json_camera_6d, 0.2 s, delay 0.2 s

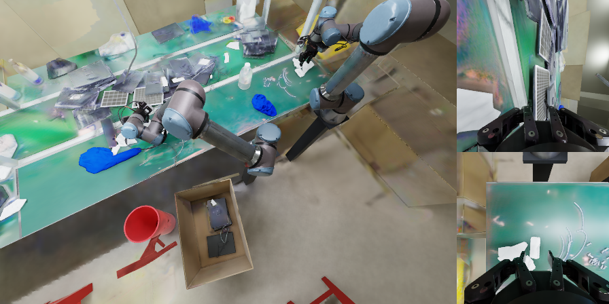R 524 -613 1174, 0 38 93, -89 43 -17, 55. L -524 -284 1083, -11 -60 79, -11 -78 -61, 30. Camera 1728, 0 -38 -93
{"right": {"position": [0.524, -0.613, 1.174], "rotation": [0.462, 0.822, -0.333, -0.887, 0.428, -0.173], "gripper": 0.055}, "left": {"position": [-0.524, -0.284, 1.083], "rotation": [-0.988, 0.153, -0.025, -0.106, -0.783, -0.613], "gripper": 0.030}}

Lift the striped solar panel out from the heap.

{"right": {"position": [0.524, -0.613, 1.174], "rotation": [0.462, 0.822, -0.333, -0.887, 0.428, -0.173], "gripper": 0.055}, "left": {"position": [-0.528, -0.302, 1.111], "rotation": [-0.988, 0.152, -0.025, -0.105, -0.783, -0.613], "gripper": 0.030}}
